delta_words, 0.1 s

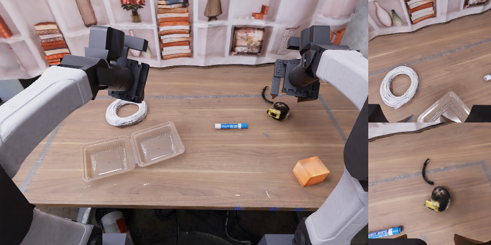R 311 480 550, 10 76 64, 98 3 -19, 74. L -145 424 500, 19 64 75, 95 8 -30, 40. Camera 638, -1 73 68, 100 2 0

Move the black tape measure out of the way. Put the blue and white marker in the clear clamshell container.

R right 19 down 29 away 33 tipnear 3 cw 5 tipleft 1 L right 36 down 31 away 5 tipnear 2 cw 9 tipleft 2 close 1
